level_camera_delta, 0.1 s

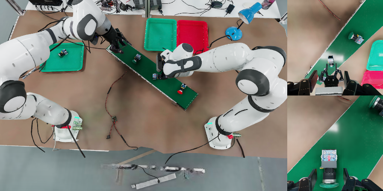R 106 1108 557, -36 93 0, 0 0 100, 54. L -133 848 601, 42 91 -5, 12 0 99, 54. Camera 1213, -1 94 34, 100 1 0

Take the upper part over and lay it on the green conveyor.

R507456499499500499499 L500500500500500500499
